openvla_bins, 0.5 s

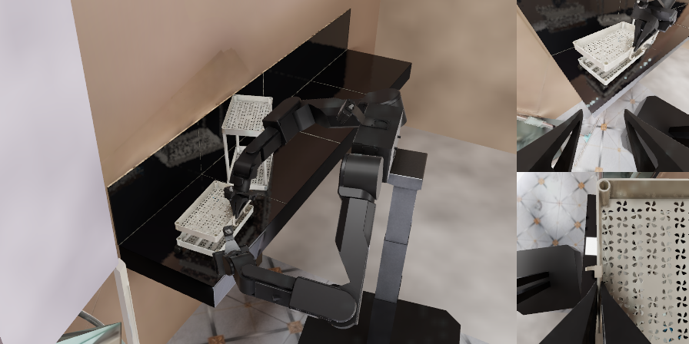R -77 149 2017, -19 96 19, -90 -25 36, 4. L -98 261 1793, -30 0 95, 93 -21 30, 60. Base. Camera 1380, 0 -83 -56

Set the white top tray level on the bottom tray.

129 148 140 129 130 127 0 128 128 128 128 128 128 153 128 128 128
